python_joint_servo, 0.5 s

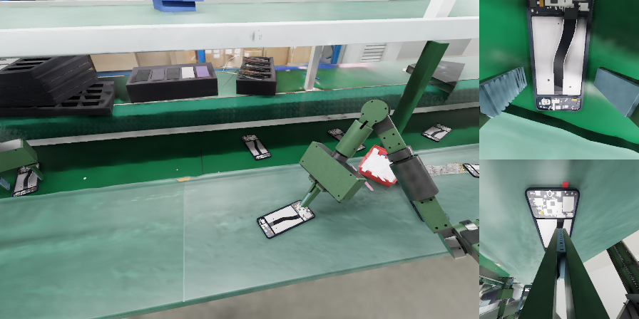R joints 156 -72 -123 -78 80 119 114, 534 -179 61, -20 40 -89, -89 -45 0, 0. L joints -132 -42 115 -74 -47 94 -34, 656 724 6, 16 9 -98, 50 -86 0, 86. Torso joints 582. Base. Camera 138 3 565, 75 0 -66, 1 -100 1
right.servo_j([2.720, -1.255, -2.150, -1.360, 1.395, 2.079, 1.989])
right.gripper.move(0.000)
left.servo_j([-2.296, -0.736, 2.001, -1.298, -0.826, 1.644, -0.585])
left.gripper.move(0.086)
torso.move(0.582)
base.move(0.000, 0.000, 0.000)

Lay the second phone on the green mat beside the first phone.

left.servo_j([-2.290, -0.736, 2.001, -1.296, -0.825, 1.635, -0.581])
base.move(0.000, 0.000, -0.001)
